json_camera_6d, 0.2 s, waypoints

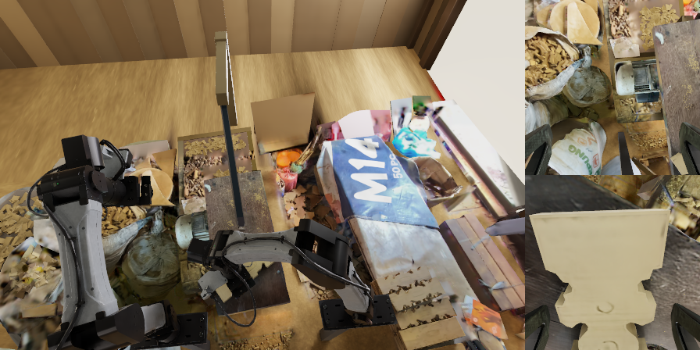R -84 311 875, 3 57 82, -60 -65 47, 91. L -333 47 721, -4 11 99, 100 -8 5, 98. Camera 916, -2 -57 -82
{"right": {"position": [-0.084, 0.311, 0.875], "rotation": [-0.801, 0.506, -0.320, -0.598, -0.646, 0.475], "gripper": 0.091}, "left": {"position": [-0.333, 0.047, 0.721], "rotation": [-0.082, -0.991, 0.105, 0.996, -0.077, 0.046], "gripper": 0.098}}

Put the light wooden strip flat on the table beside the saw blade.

{"right": {"position": [-0.084, 0.315, 0.876], "rotation": [-0.797, 0.510, -0.323, -0.603, -0.644, 0.472], "gripper": 0.090}, "left": {"position": [-0.333, 0.047, 0.721], "rotation": [-0.082, -0.991, 0.105, 0.996, -0.077, 0.046], "gripper": 0.098}}
